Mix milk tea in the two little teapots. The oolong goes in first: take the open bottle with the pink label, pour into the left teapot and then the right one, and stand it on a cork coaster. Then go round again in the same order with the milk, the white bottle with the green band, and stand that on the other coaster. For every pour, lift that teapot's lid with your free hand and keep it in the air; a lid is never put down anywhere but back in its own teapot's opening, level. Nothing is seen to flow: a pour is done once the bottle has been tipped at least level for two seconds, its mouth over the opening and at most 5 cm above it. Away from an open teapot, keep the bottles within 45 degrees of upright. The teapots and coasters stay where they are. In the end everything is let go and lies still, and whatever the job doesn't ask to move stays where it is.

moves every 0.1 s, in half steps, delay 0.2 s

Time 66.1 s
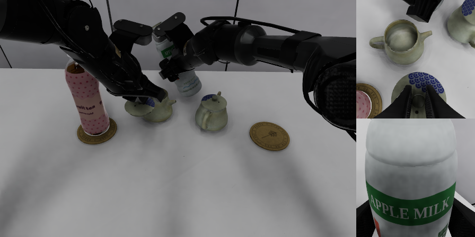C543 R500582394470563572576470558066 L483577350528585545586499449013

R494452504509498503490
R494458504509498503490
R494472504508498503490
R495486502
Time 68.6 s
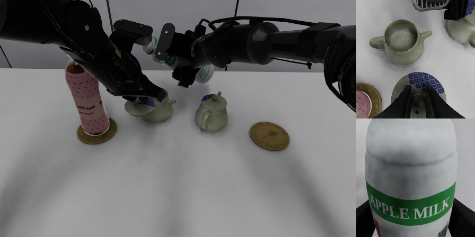C543 R502579392468558575525429566066 L483577350528585545586499449013

R512518515513476464490
R512518515511476464490
R509518516511476464490
R508518514512476462490
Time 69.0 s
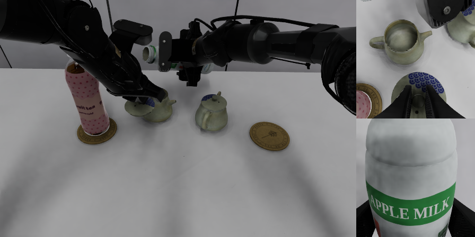C543 R503579394468558575499421561066 L483577350528585545586499449013

R507520511511476464490
R505522510509478463490
R505522510510478461490
R504522508510478461490
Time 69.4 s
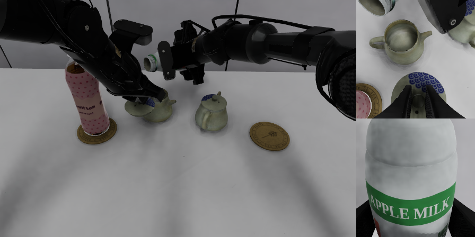C543 R502579396467557575474418551066 L483577350528585545586499449013

R502522507510476461490
R502522507510476461490
R502520507508480467490
R502522505505486474490
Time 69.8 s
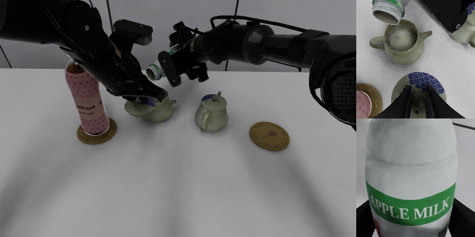C543 R502580397468557576451422538066 L483577350528585545586499449013

R504520501501492485490
R504520500498498493490
R504518500
R504518500
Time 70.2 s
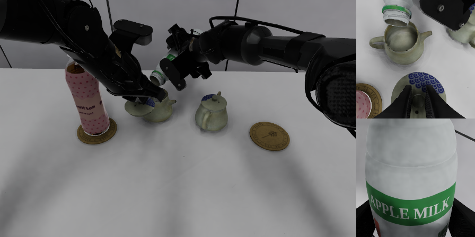C543 R502581398469557576438427529066 L483577350528585545586499449013

R504518500
R503520499
R503518499
R503514499
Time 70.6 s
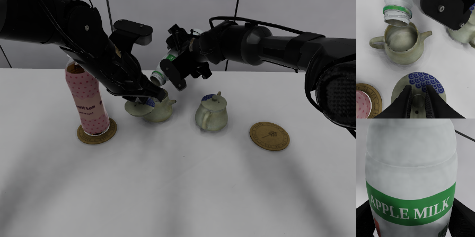C543 R502581398469557576438427529066 L483577350528585546586499449013

R504508500
hold
hold
hold
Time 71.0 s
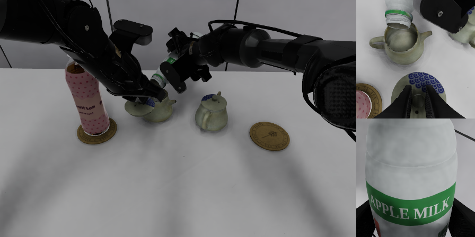C543 R502583398469559575438428531066 L483577350528585546586499449013

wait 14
R500498500497504508490
R503498499493508512490
R503496497489516524490
R506494496486524533490
R508492495485528539490
R508486495485530541490
R508482496487528542490
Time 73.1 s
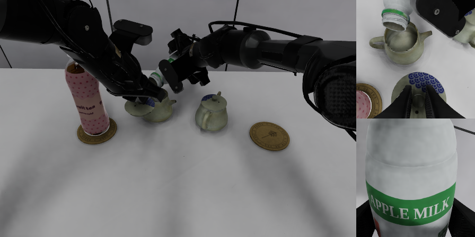C543 R502585396469560574449424541066 L483577350528585546586499449013

R507478498488528543490
R504476500488528543490
R503478499488530543490
R499478497488530543490
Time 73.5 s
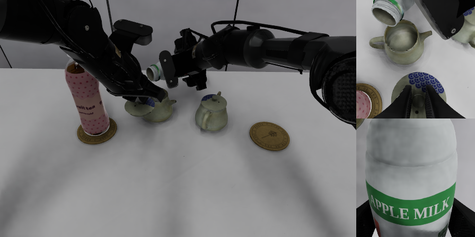C543 R504585395470561573473421555066 L483577350528585546586499449013

R498480495488530543490
R494480493488528543490
R492478493488528543490
R488478493490528543490
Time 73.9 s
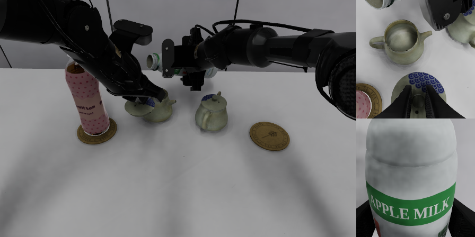C543 R505584394470562573501424565066 L483577350528585546586499449013

R485478490490526543490
R481480489488526543490
R481480489489526541490
R478480490489526541490
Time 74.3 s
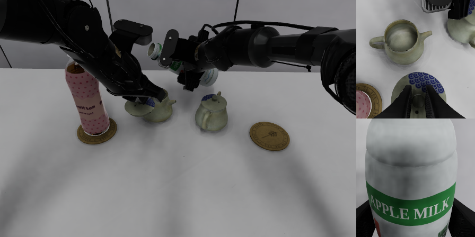C543 R505583393470561573529432568066 L483577350528585546586499449013

R480482490489526541490
R481484499488526543490 L506498524502498501490
R485486507488526543490 L512496547503496499490
R507486528496520539490 L518496571504496500490
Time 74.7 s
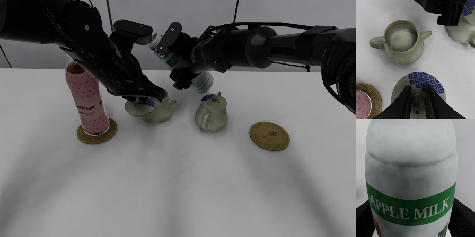C543 R503582391470561574550444566066 L483577350528585546586499449013

R526490546502518535490 L516502583503494499490
R540498558505514532490 L512506588502492501490
R538500548504512523490 L503508561
R549496540508512520490 L499516553
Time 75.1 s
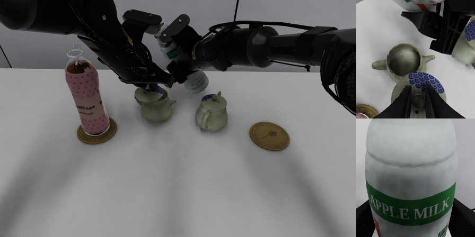C543 R504581395467557576569460560066 L487576361529582549587499450013

R559490537511514521490 L501524556499494502490
R567488538514516526490 L503530567
R552488528512512519490 L498524551
R562486523513514518490 L494526528
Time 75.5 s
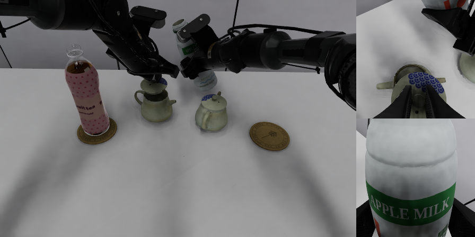C543 R513582401468551579578467553066 L489578371528582550588499453013

R568482519514516520490 L493526512497498503490
R576478520516518521490 L495528509
R557472519515514516490 L495522507497498503490
R564468511516516514490 L495516507
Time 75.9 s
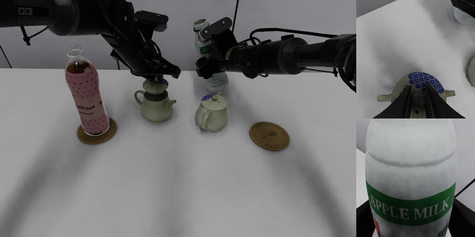C543 R524583404469546583585473546066 L489582375526583550589499454013

R570466502517518517490 L495512509
R573468499518518515490 L495510507
R559470503517514513490 L495508509
R552470498514512509490 L495506509
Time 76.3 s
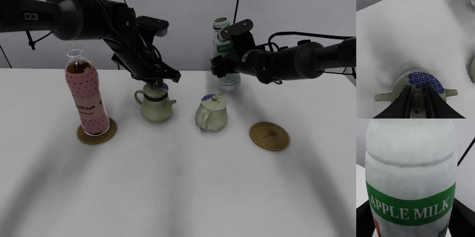C543 R535582405474540588591478536066 L489584374526583549589499454013

R543472493512510507490 L495506509
R535474492512510507490 L497504509
R530474494511508506490 L495504509
R522476498509506503490 L495504507
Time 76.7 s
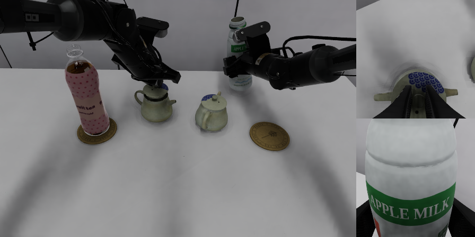C543 R543581403478536591593480531066 L489584374526584548589499454013

R515476501509504503490 L496500505
R507476505508502503490 L499498504
R505478504508502503490
R505480504508502503490
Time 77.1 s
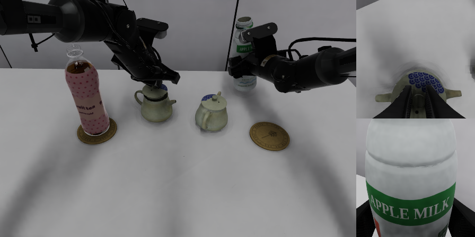C543 R546581402480534592594481527066 L488585375525584549589500455013

R505480504508502501490 L500506500
R505484504506502502490 L500510500498500499490
R503490503 L500516500
R501494503 L501520498496500500490
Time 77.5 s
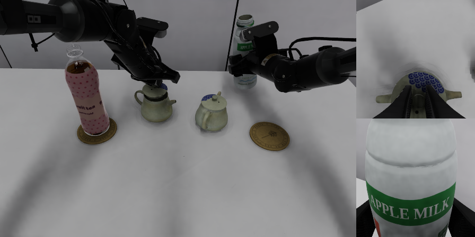C543 R546579402480531593595481527066 L488585375525583549589500455013

L503518499
L503518499
L501512496
L501506498
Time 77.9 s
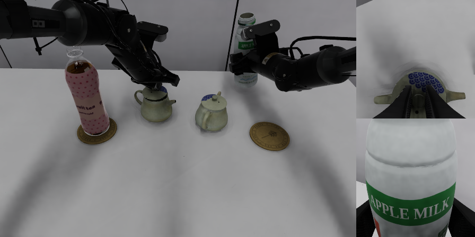C543 R547578402481531593595482526066 L488588376525584548589500455013

L501504496
L501504496
L501504496
L501504496
L501504496
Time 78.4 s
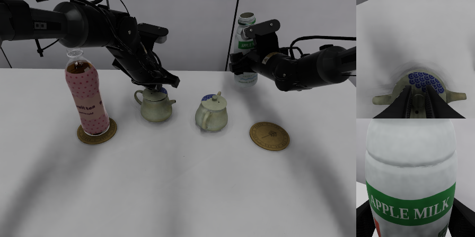C543 R547578403481530593595482526066 L488588376525584548589500455013

L501504496
L501504496
L500504496
L499504497
hold
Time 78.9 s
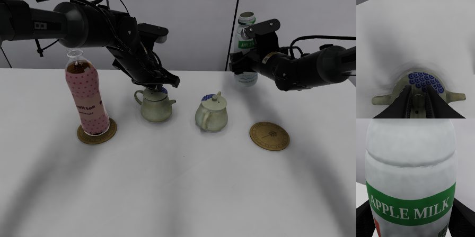C543 R547578403481530593595481526066 L488588376525584548589499455013

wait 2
L500500500499502502540
L500502500499502502540
L500500500499500502540
L500500500499500502527
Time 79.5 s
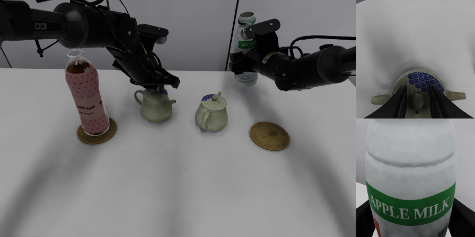C543 R547578403481530593595481526066 L488589376525584548589499455022

L500500500500500500513
hold
hold
hold
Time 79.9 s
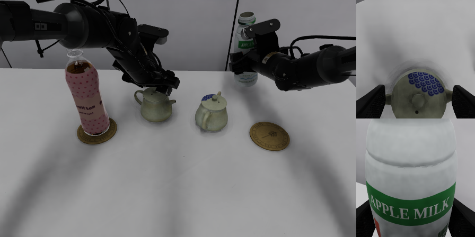C543 R547578403481530593595481526066 L488589376525584548589500454069

hold
L500478500
L500456500505500498500
L530436494513506494500
L564420489521512489500
L588438481521516489500
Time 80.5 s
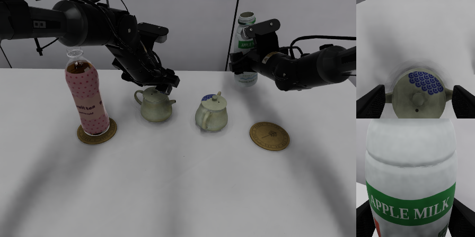C543 R547578403481530593595481526066 L488587375525584548589500454069

L598462477519518488500
L594480475517518489500
L561488484511512493500
L555496484511510493500
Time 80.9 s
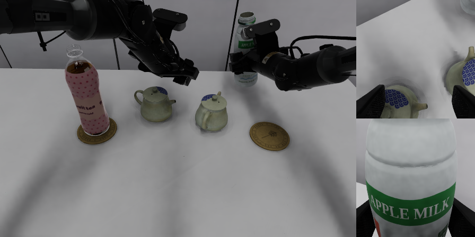C543 R547578403481530593595481526066 L502578373534578553585499447069

L554502482508510495500
L556504480508510495500
L554506480508510495500
L544506484506508496500
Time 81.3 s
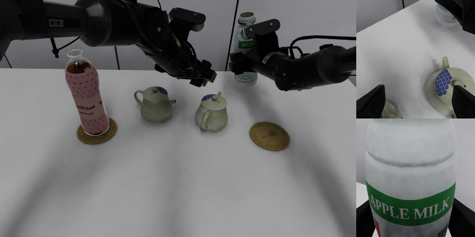C543 R547578403481530593595481526066 L511577370540573555581499442069

L535504487506506496500
L528504489503504497500
L525500490504504495500
L522500491504504495500
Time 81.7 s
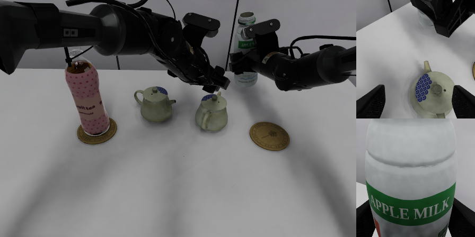C543 R547578403481530593595481526066 L518578368544571555579499438069

L522500491505504498500
L521502491503504497500
L521506489
L515504493
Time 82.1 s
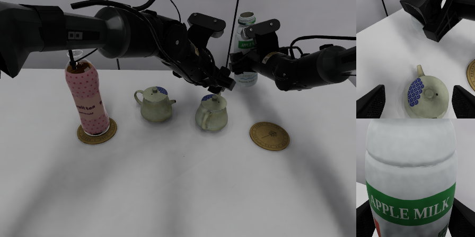C543 R547578403481530593595481526066 L520577367546570555578499437069

L508504495
L508500496
L505500498
L505500498
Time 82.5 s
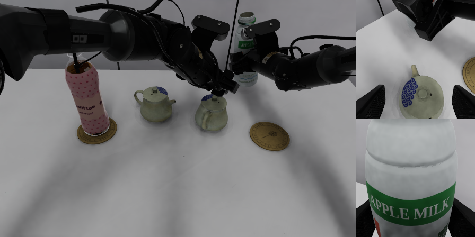C543 R547578403481530593595481526066 L522578366546570555577499436069

L505500498
L505502498
hold
hold
hold
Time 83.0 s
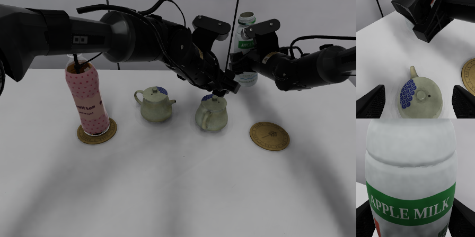C543 R547578403481530593595481526066 L523578366547569555577499436069

hold
L507514509499502502464
L513526516499502502464
L513524516499502502479
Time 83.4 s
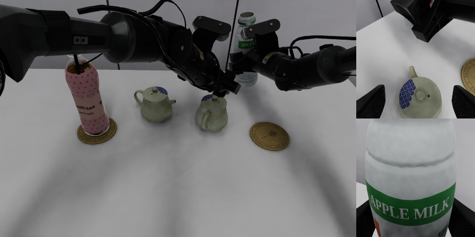C543 R547578403481530593595481526066 L523578366547569555577499436069

L510522512
L507516509499500502500
L506514507
L506510507
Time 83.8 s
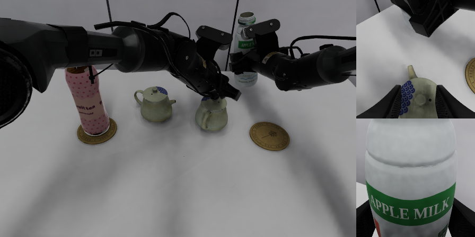C543 R547578403481530593595481526066 L524584367546570555576500436034

L505508504499500502500
L505506504
L505504504
L503504503
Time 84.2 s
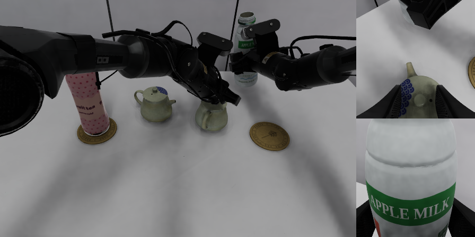C543 R547578403481530593595481526066 L525587368545571554576500436034

L503502503500500500500
L503498503
L502494505
L504492506
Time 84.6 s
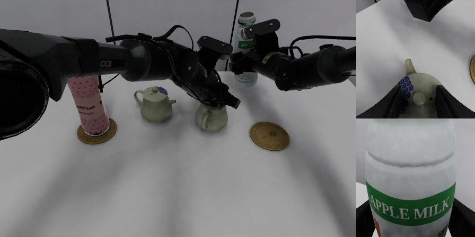C543 R547578403481530593595481526066 L525589367545572553576500436034

L504490506
L503490503
L503492503
L501492503
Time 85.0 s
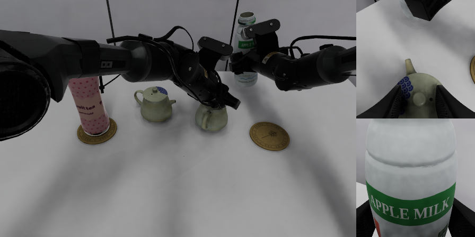C543 R547578403481530593595481526066 L525590368545572553576500436034

L501494503
hold
hold
hold
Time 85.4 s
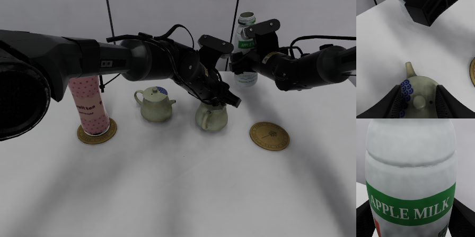C543 R547578403481530593595481526066 L525589368545571554576500436034

hold
L500500500499500502472
L498500499498500499472
L498502499498500499486
L498502499500500500494
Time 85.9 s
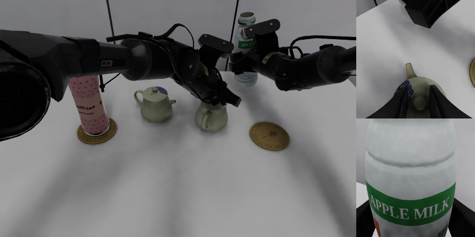C543 R547578403481530593595481526066 L526588368545571554576500436020

L498502499500500500495
L498502499500500500495
hold
hold
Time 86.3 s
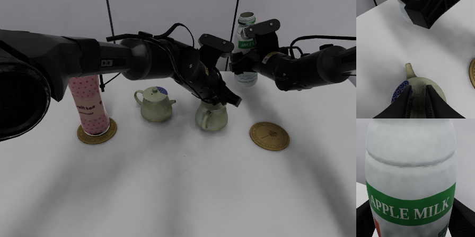C543 R547578403481530593595481526066 L526588368545571554576500435013

hold
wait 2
L500500500
L499496502
L500492500
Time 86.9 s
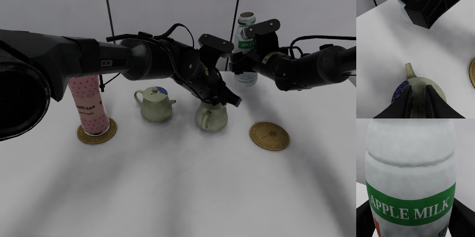C543 R547578403481530593595481526066 L526588368545571554576500435013

L499484502
L499476502501500498490
R499502487500498494490 L492456497503500497490
R497504473500496489490 L487436495504498495490
R495504456500492483490 L466436481503498497490
R492504446501490479490 L449444466503496499490
R488500446503488480490 L442458461
